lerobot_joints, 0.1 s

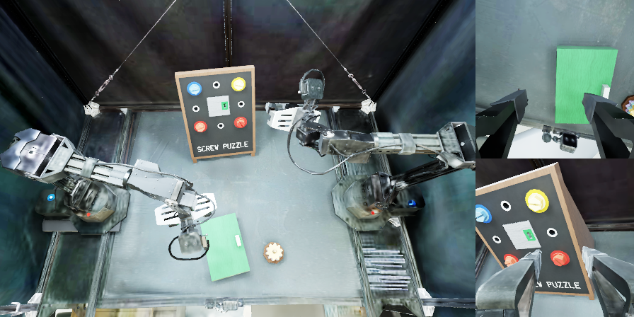R joints -5 -23 27 -65 59 107, 193 -133 332, 81 43 -40, 26 -88 -40, 39. L joints -15 4 0 -1 85 59, -90 104 201, -1 -1 -100, 26 -96 0, 54. Camera -286 -20 962, 44 -1 -90, -1 -100 0
{"right_j1.pos": -5.3, "right_j2.pos": -22.8, "right_j3.pos": 26.5, "right_j4.pos": -64.8, "right_j5.pos": 59.0, "right_j6.pos": 106.7, "right_grip.pos": 66, "left_j1.pos": -14.6, "left_j2.pos": 3.9, "left_j3.pos": 0.0, "left_j4.pos": -0.6, "left_j5.pos": 85.5, "left_j6.pos": 59.1, "left_grip.pos": 91}

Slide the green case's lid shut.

{"done": true}
